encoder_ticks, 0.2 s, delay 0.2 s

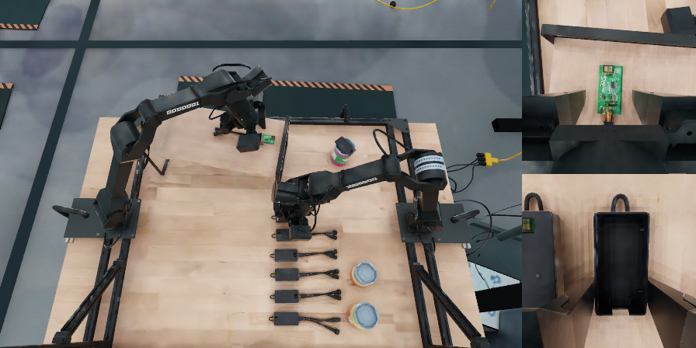R joints -4 114 67 -32 0 -5, 25 -74 13, 0 20 -98, 100 3 0, 36. L joints 35 121 111 -60 16 -144, 229 24 166, -5 -42 -90, -100 10 1, 54. Camera -301 31 1027, 42 0 -91, 1 -100 1
2006,3345,2815,1680,2043,1986,36,2448,3421,3309,1364,2231,413,54

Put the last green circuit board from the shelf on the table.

2005,3346,2814,1683,2043,1986,48,2448,3419,3284,1390,2231,413,54
